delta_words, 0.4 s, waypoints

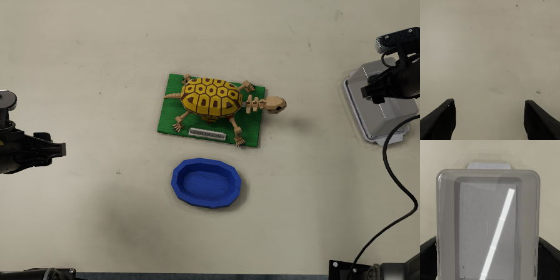R 351 776 378, -6 96 26, 97 0 24, 77. L -313 671 222, -1 92 40, 100 -1 4, 58. Camera 865, -1 94 33, 100 1 0

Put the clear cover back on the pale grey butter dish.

R left 1 down 2 near 1 tipaway 0 close 10 L right 0 open 1
